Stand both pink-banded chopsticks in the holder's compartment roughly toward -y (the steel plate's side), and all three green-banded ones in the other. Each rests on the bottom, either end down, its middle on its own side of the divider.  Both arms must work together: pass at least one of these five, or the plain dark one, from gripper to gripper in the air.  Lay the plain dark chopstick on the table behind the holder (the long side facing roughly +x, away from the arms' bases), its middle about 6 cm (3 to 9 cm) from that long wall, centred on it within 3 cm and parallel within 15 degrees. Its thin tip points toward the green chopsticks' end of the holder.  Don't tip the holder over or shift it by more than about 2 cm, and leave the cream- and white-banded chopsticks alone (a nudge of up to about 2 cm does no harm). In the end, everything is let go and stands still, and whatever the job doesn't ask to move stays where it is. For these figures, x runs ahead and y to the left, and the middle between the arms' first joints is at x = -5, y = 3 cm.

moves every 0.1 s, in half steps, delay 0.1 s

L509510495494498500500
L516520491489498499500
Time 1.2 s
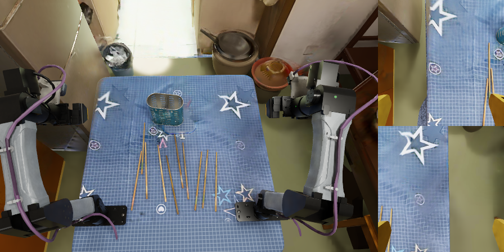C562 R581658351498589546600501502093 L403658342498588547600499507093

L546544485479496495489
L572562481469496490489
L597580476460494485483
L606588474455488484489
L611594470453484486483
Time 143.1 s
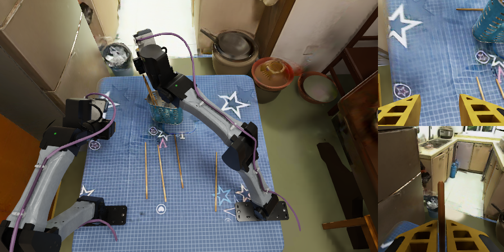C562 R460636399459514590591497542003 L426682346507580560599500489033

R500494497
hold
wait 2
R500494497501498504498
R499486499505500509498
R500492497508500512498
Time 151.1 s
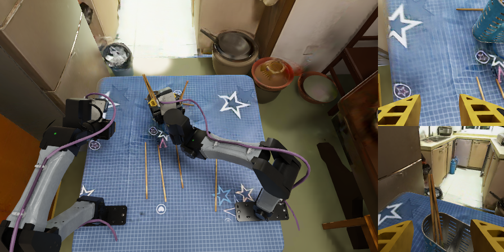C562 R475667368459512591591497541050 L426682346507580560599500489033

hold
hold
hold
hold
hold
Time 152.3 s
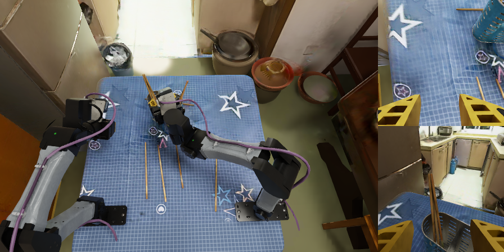C562 R475667368459512591591497541050 L426682346507580560599500489033

done
